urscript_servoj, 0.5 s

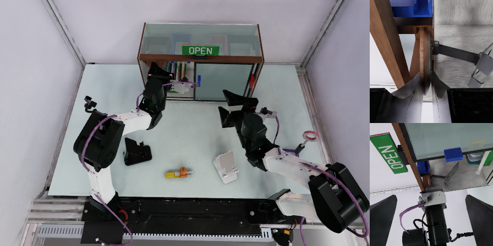R joints 32 72 28 38 21 99, 354 -116 230, 98 19 -9, -11 10 -99, 86. L joints -28 109 62 49 -24 92, 516 150 243, 100 -7 3, 3 2 -100, 10. Camera -169 6 955, 51 2 -86, 2 -100 -2
servoj([0.5548, 1.2600, 0.4884, 0.6686, 0.3722, 1.7282]) # right
rq_move(0) # right
servoj([-0.4855, 1.9015, 1.0738, 0.8544, -0.4107, 1.6018]) # left
rq_move(226) # left

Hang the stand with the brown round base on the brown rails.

rq_move(1) # right
servoj([-0.4672, 1.9520, 1.1442, 0.8409, -0.3917, 1.6019]) # left
rq_move(255) # left
